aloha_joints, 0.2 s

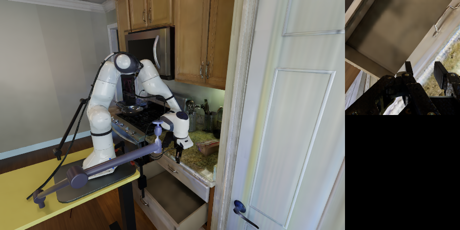R joints -7 20 -26 -140 46 148 -23, 387 -249 72, 11 20 -97, 76 62 21, 37. Camera -232 -983 725, 57 74 -34, 79 -61 0
[-0.121, 0.354, -0.462, -2.442, 0.803, 2.584, -0.400, 0.42]

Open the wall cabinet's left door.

[0.027, 0.094, -0.532, -2.505, 0.438, 2.570, -0.235, 0.41]
